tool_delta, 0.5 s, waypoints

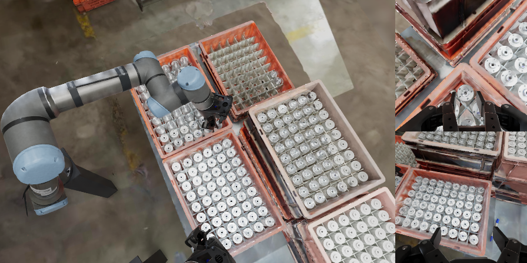R 60 845 -66, 39 85 34, 63 2 -77, 88. L 77 1031 369, 32 94 -12, -35 0 -94, 38. Camera 1265, 0 95 30, 100 0 0

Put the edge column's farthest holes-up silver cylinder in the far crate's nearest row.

L492500533500500500499
